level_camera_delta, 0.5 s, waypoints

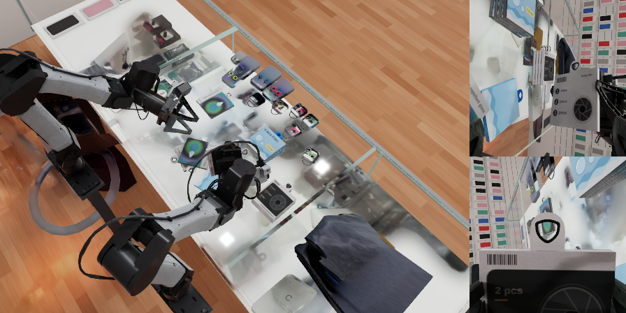R -13 960 571, -1 41 91, 12 90 -41, 88. L -130 950 678, 86 36 -36, 29 -93 -23, 97. Camera 1099, 0 86 51, 100 0 0

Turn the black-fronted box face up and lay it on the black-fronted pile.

R578525435425488442489 L530522489582536535501
